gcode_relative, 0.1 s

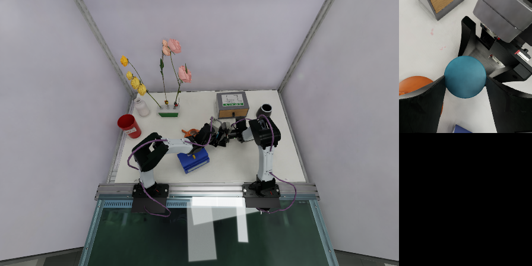R 320 -65 17, -10 99 -10, -100 -10 2, 63. L 316 -60 76, 69 -51 -52, -60 -80 0, 67. Camera -170 0 962, 50 3 -87, 0 -100 -3

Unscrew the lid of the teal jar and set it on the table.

T1 G91 G1 X-0.4 Y0.4 Z-0.6 A0.0 B0.0 C0.0 S52.1
T2 G91 G1 X-0.6 Y1.0 Z6.7 A0.4 B0.3 C-0.1 S56.0
